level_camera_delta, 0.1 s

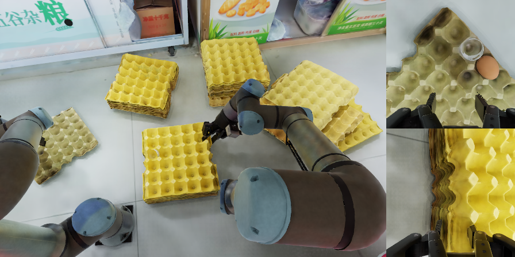R 53 865 440, -48 86 -19, -86 -50 -8, 40. L -674 852 421, 2 98 20, -100 0 7, 62. Camera 962, -1 87 50, 100 1 0

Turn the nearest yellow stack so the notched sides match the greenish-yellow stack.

R503499497500504500460 L500500500500500500501
